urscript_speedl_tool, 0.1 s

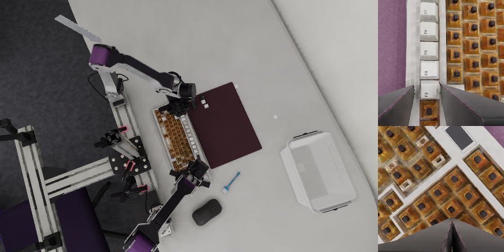R 13 1166 75, 8 96 25, 95 0 -31, 0. L -30 1154 342, 22 93 -28, -93 11 -36, 24. Camera 1201, 0 97 24, 100 0 0

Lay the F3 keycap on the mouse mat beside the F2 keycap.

speedl(in_tool([0.000, 0.000, 0.000, 0.00, 0.00, 0.00]), a=5) # right
rq_move(255) # right
speedl(in_tool([0.000, 0.000, 0.000, 0.00, 0.00, 0.00]), a=5) # left
rq_move(198) # left
